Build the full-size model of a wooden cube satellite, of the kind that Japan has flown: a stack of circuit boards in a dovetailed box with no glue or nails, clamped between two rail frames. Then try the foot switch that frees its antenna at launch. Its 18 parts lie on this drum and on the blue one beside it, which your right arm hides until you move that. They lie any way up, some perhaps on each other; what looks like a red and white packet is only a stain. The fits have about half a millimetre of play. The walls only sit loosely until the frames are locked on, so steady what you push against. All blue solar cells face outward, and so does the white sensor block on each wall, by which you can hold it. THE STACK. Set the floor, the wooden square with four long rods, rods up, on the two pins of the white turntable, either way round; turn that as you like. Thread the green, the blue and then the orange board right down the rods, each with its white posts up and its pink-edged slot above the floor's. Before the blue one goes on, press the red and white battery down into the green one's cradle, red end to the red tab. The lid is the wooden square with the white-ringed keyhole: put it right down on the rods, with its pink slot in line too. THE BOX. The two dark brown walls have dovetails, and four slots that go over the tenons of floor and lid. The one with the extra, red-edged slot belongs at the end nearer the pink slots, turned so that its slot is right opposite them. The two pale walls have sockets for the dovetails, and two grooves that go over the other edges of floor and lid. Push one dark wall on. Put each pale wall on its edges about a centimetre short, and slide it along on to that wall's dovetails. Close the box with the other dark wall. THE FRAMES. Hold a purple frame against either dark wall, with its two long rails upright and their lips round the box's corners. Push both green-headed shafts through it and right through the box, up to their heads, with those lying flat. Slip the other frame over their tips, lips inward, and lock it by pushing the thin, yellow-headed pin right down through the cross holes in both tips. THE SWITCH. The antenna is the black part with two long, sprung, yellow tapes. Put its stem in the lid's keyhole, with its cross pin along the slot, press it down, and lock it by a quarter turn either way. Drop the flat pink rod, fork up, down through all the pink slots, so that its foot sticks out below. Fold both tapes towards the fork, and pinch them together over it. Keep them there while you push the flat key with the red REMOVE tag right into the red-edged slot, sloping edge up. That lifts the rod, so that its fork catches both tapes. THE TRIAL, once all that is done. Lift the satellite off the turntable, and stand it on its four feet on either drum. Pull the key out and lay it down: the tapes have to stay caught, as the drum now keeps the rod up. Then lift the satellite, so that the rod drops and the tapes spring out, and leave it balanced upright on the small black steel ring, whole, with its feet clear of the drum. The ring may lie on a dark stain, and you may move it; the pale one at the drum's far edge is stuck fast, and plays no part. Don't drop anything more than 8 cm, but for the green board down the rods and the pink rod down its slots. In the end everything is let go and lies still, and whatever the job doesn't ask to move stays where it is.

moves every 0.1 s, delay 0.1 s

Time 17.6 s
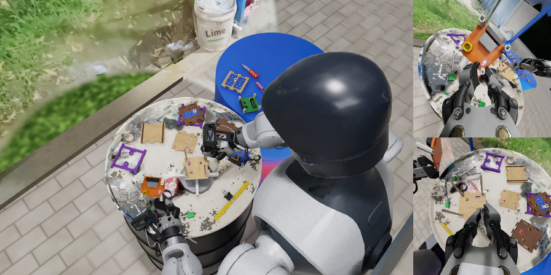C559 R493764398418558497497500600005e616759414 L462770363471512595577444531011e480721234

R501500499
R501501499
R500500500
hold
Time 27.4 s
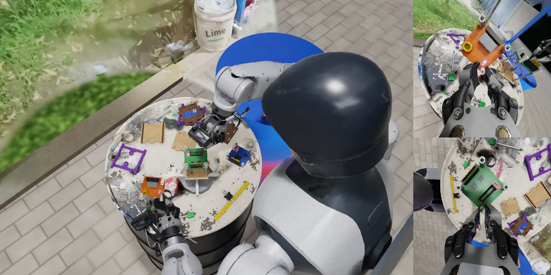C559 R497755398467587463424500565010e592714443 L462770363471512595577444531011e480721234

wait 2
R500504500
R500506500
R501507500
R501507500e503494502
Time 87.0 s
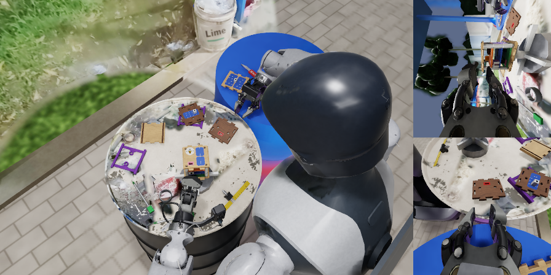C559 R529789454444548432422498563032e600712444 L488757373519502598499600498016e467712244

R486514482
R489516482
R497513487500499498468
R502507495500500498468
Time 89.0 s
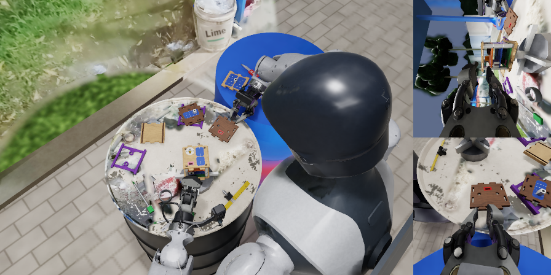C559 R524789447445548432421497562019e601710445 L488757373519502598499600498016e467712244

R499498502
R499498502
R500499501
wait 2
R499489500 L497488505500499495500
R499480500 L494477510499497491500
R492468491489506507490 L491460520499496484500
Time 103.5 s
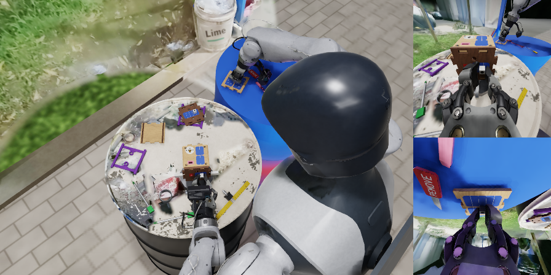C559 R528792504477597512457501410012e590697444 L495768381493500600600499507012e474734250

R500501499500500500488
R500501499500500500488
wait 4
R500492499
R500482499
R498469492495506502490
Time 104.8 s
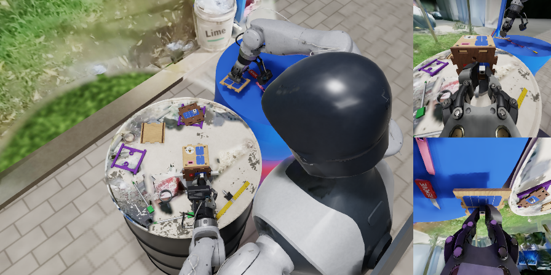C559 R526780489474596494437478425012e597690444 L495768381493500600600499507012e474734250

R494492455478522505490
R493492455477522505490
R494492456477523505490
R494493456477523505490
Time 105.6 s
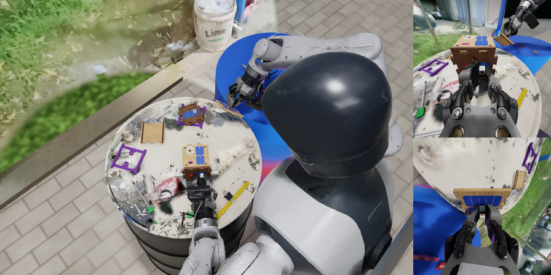C559 R519774451445574461418443508012e619696444 L495768381493500600600499507012e474734250

R496495454476523504490
R496495453477522505490
R497496453477522505490
R497496453476522504490
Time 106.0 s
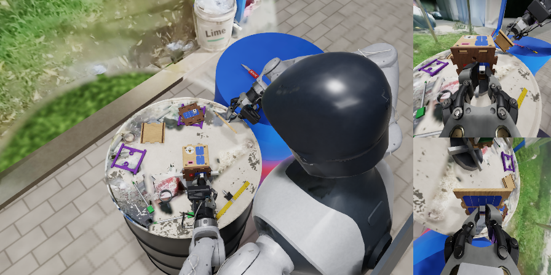C559 R516772434428557460431447549012e630702441 L495768381493500600600499507012e474734250

R497496453476522504490
R497496452476521504490
R497498451476521503490
R497498451476521503490
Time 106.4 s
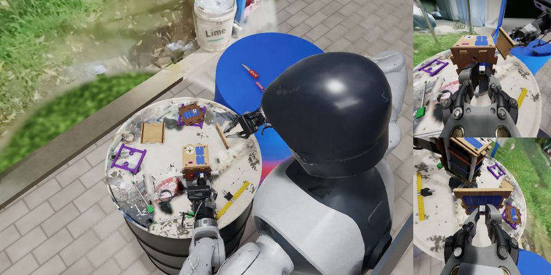C559 R512768414411537474461469587012e636707439 L495768381493500600600499507012e474734250

R497498449476521504490
R491499452479517503490
R484501455481513502490e468531506
R481499472490506502490e472525504
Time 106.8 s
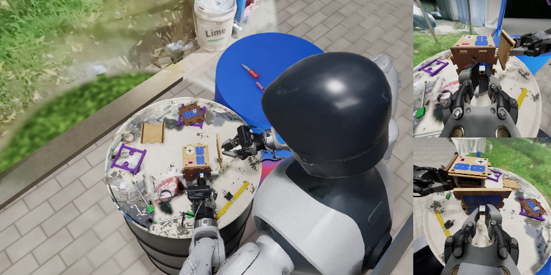C559 R508766399404527492491496599012e631713440 L495768381493500600600499507012e474734250

R483501484496500500490
R489501498
R495500500
hold
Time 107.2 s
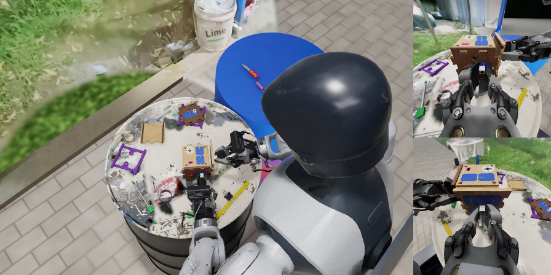C559 R504766394404526491490500600012e624718441 L495768381493500600600499507012e474734250

hold
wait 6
R498500499
R495500499
R495500498
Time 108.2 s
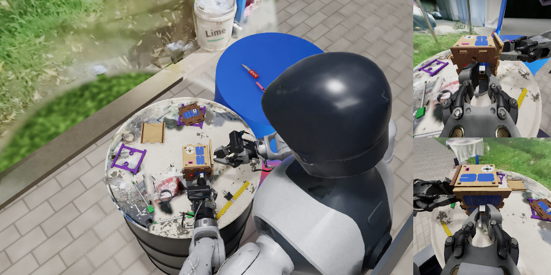C559 R503767394404527491491500600012e623718441 L495768381493500600600499507012e474734250

R496500499
R496501499
R496501500
R498500499
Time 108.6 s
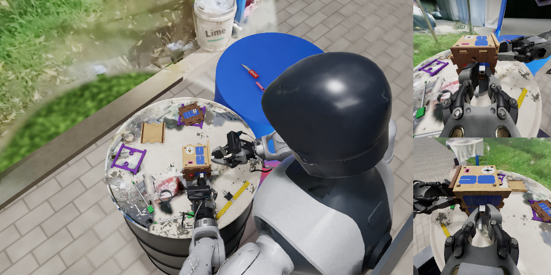C559 R501767394404527491491500600012e621719441 L495767381493500600600499507012e474734250

hold
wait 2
R499499500500500500514
hold
hold
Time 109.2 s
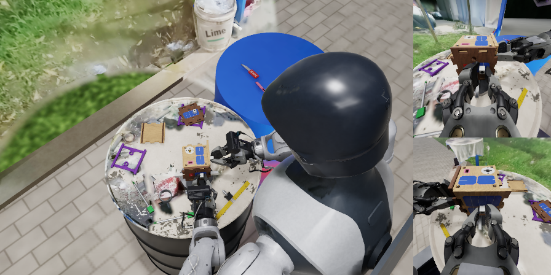C559 R501767394404527491491499600023e621719442 L495767381493500600600499507012e474734250

R500500500500500500491
R500500500500500500490
R500500500500500500494
hold
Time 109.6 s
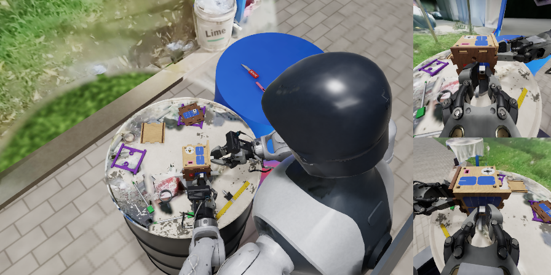C559 R501767394404527491491499600016e621719442 L495767381493500600600499507012e474734250

hold
R499500500
R497500500
R496500500
R500500500
R500500500
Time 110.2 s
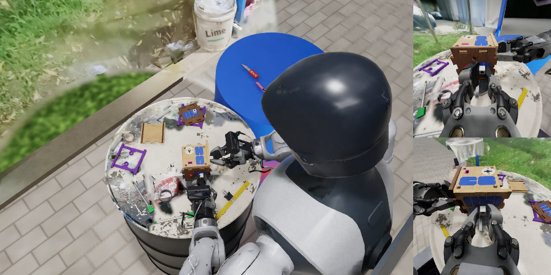C559 R500767394404527491491500600015e620719442 L495768381493500600600499507012e474734250

R501500500
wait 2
R501500499
R501500497
R501501495
R501501493
R501501492
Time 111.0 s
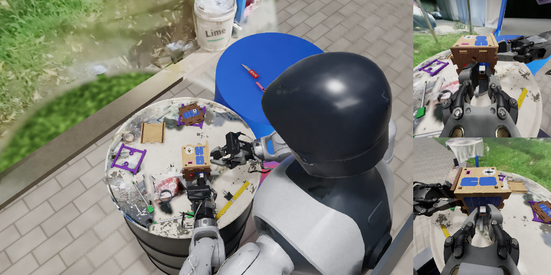C559 R500766393404526492491499600015e620720442 L495768381493500600600499507012e474734250

R501502493
R501502494
R500500500500500500500
hold
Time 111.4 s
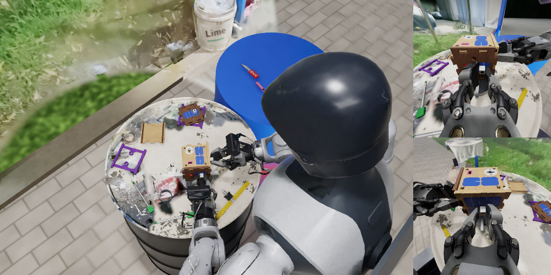C559 R500766392404526492492499600015e619720442 L495768381493500600600499507012e474734250

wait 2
R501500498
R501500497
R501500496
R501501496
R501501497
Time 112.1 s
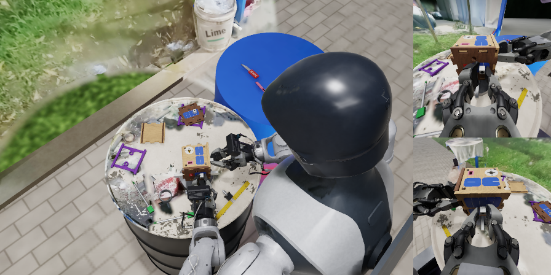C559 R501766392404526492492499600015e619720442 L495768381493500600600499507012e474734250

R500501498
hold
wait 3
R500501500500500500517
R500501501500500500517
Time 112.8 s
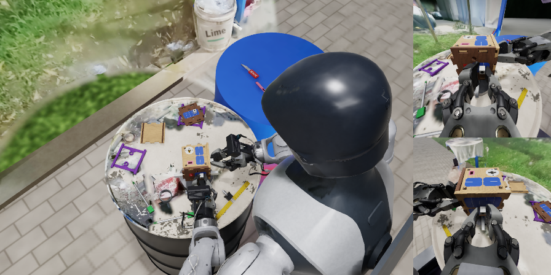C559 R501766391404526492492499600021e619720442 L495768381493500600600499507012e474734250

R500500501500500500510
hold
hold
hold
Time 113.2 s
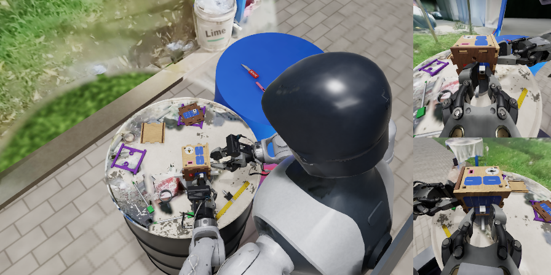C559 R501767391404526492491499600031e619720442 L495768381493500600600499507012e474734250

hold
hold
R499499501
R497499501
R496499501
R500500500
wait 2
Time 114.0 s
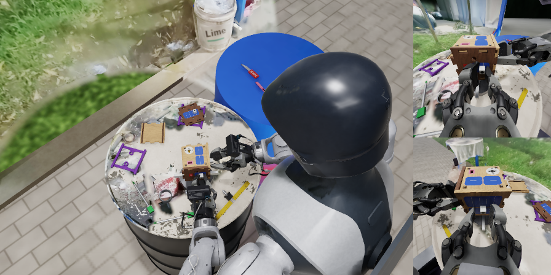C559 R500767391404526492491499600031e619720442 L495768381493500600600499507012e474734250

R501500501
R502500501
R502501501
R502502501
R501502500
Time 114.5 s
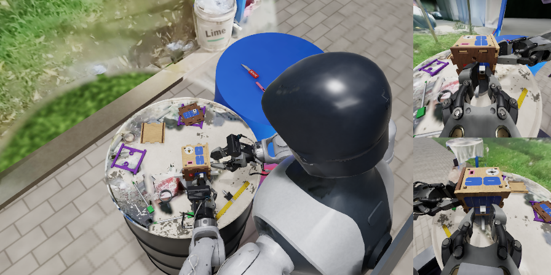C559 R501766392404526492492499600031e619720441 L495768381493500600600499507012e474734250

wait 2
L500500500500500500514
L500500500500500500513
L499500500500500500510
L497500500
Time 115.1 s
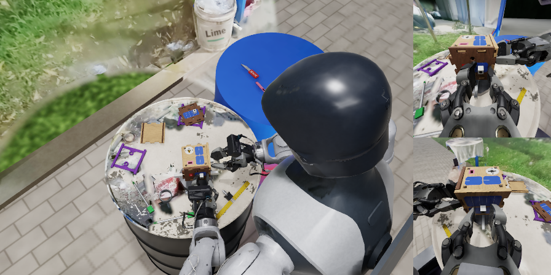C559 R501766391404526492492499600031e620720441 L496768381494500600600499506023e474734250

L497500500
L497500500
L498500500
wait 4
L499500501
L499500502
L500500503
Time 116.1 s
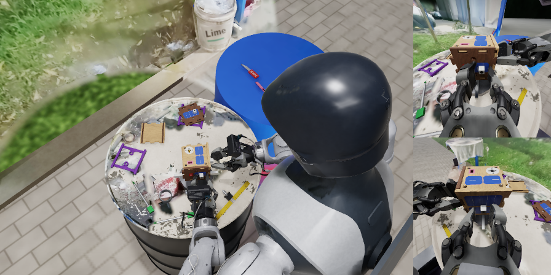C559 R501767391404526492492499600031e620720441 L495767381493500600600499507023e474734250

L500500500
L500500500
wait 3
R509497501 L502500491
R518495502 L502500481
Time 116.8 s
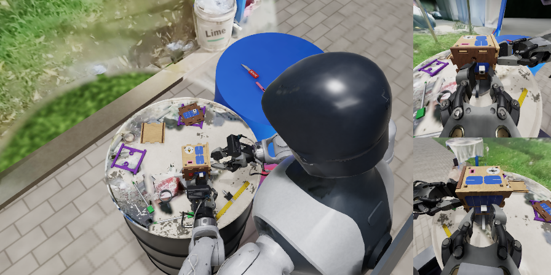C559 R502767391404526492492499600031e620720441 L495767381493500600600499507023e474733249

R525511504500499498500 L481500479492499499500
R527527506500499496500 L459499481483498498500
R523549508500499494505 L441491492480497499500
R517561508501499493505 L433489501478497498500
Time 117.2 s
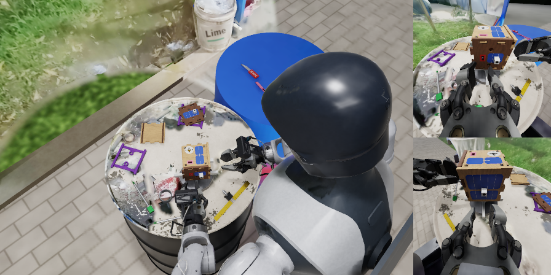C559 R512776393405530490489499599033e626720440 L480769373491522597599497510023e470720244

R500547504501499495500 L444487505483497500500
R484525497e482519499 L457487505488498501500
R476510496e481517499 L479495502494500500500
R477508497 L490495502
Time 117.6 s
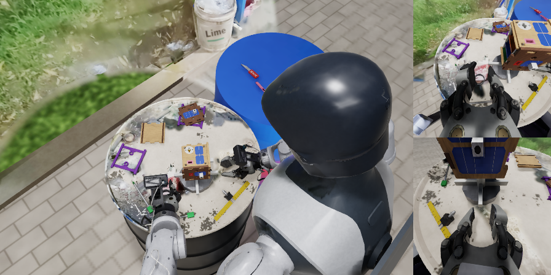C559 R508790394407535490489498599035e622725439 L463766374489541591599498514023e467710243

R485503501
R494500504500499500500
R498499509500498500500
R497498514500497500500
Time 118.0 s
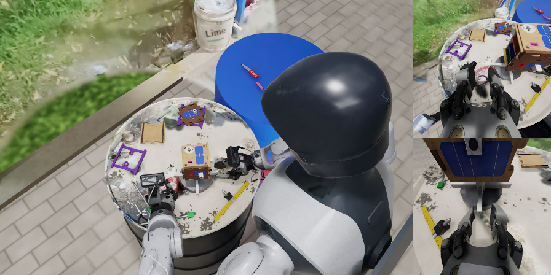C559 R505792394407535488487499599035e618727439 L462766374489541591599498513023e467710243

R495497519500496500500
R494497522501494501500
R492497526502495501500
R490497526502495501500
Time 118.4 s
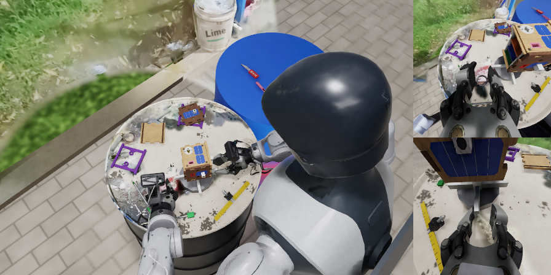C559 R504792400409535479477500597036e619724440 L462765374489541591599498513023e467710243

R489496523501494501500
R487496522501494501500
R488496518501496501500
R490496514501497501500
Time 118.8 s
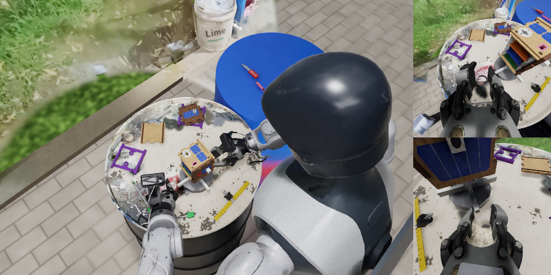C559 R500792406411535470468500595036e618722441 L463766374489541591599498513023e467710243

R496496506501500501500
R501496502501503501500e508503498
R503497500e508503498
R502499500
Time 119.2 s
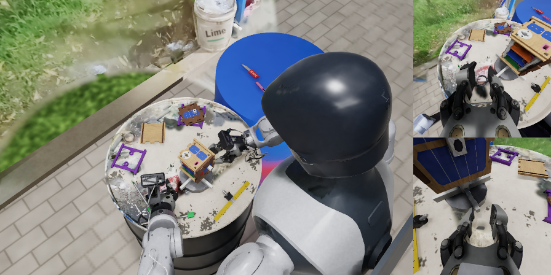C559 R500791407411535471469500595036e617722441 L463766374489541591599498513023e467710243

R500498501
R500498501
R500498501
R500498501
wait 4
R507497503 L504506499499506501500
R515494505 L507511499497513501500
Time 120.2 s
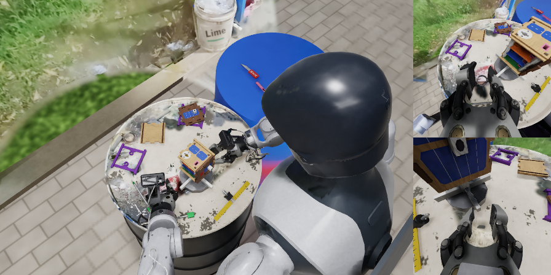C559 R501791407411535471469500595036e619722441 L463766374491541591599498511023e467710243

R519492506 L508519498495521502508
R520492506 L510523499494527503507
R512496504 L508526499493528503509
R504499502 L509525500494529503506
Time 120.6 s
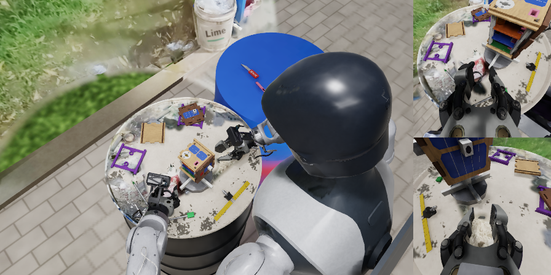C559 R508788410411535472470499595036e625719440 L471776372526550583595500470032e465715248

R501500500 L509526501494529503500
L510526503494528503500
L510521512497516502500
L511516519500505500500
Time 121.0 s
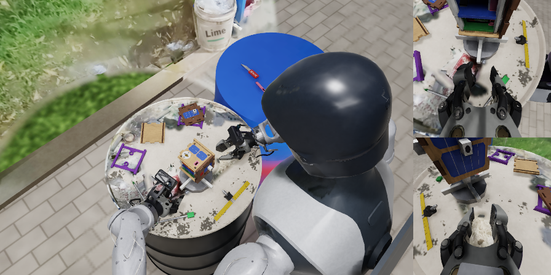C559 R508788410411535472470500595036e626719440 L475786372551557564579499438035e462723259

L515514516
L514512514
L511507505
L508503497
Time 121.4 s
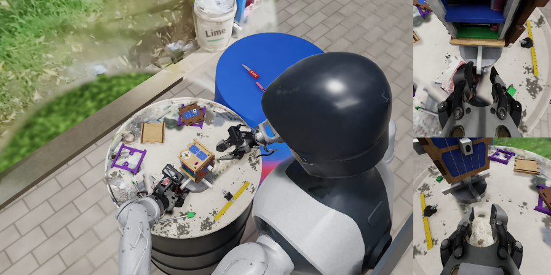C559 R508788410411535471469500595036e626718440 L480791378553557563577500436035e462728265

L509501493500498500500e498490492
L511501491500496500500e498489489
L516501489499496499500
L518501489499495499500
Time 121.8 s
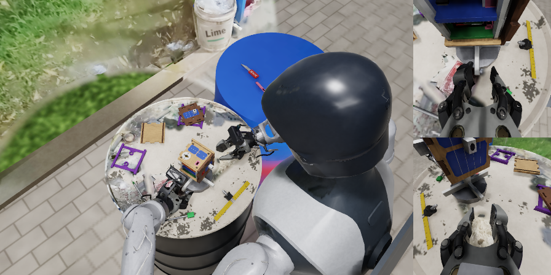C559 R508788410411535471469500595036e626718440 L483791376549557566580501441036e462725261

L521501490499494499500
L522501490500494499500
L524501492500494498500
L524501493499494498500
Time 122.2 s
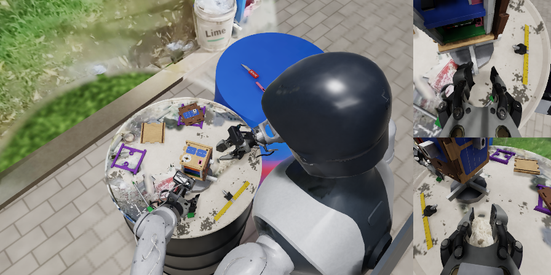C559 R508788410411535471469500595036e626718440 L488791374542557571586501448036e463724257

L521501495499496498500
L518501496500497498500
L507501496500500499500
L500501496499504499500
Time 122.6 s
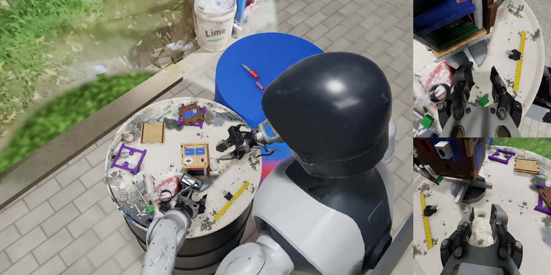C559 R508788410411535471469500595036e626718440 L494791373539556573588500453036e465724254

L497501498
L497499501
hold
hold
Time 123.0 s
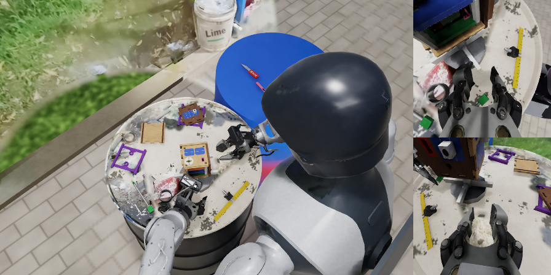C559 R508788410411535471469500595036e626718440 L494792372540557571587499451036e464723254

R500497514506498500500 L497494494
R500495528512496500500 L493489488
R495491551522494501500 L491487485
R490488563529491501500 L492487485
R477488561532490501492 L495492491
